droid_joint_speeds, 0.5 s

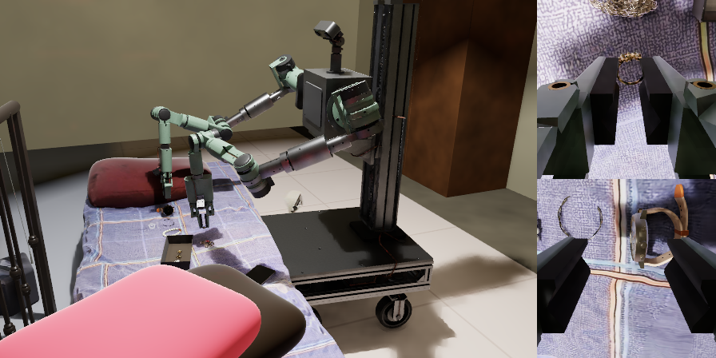R joints 152 -83 -90 -53 24 108 10, 686 -212 121, 4 16 -99, 14 -98 -15, 45. L joints 21 100 -26 -54 -64 88 -154, 554 13 77, -7 -6 -100, 99 -12 -6, 12. Torso joints 293. Base. Camera 670 1672 858, -20 -92 -34, -98 22 0

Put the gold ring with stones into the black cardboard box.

[0.00, 0.00, 0.00, 0.00, 0.00, 0.00, 0.00, 0.39, -0.03, 0.02, -0.07, 0.14, 0.05, 0.00, 0.14, 0.88, 0.000, 0.000, 0.000, 0.000]
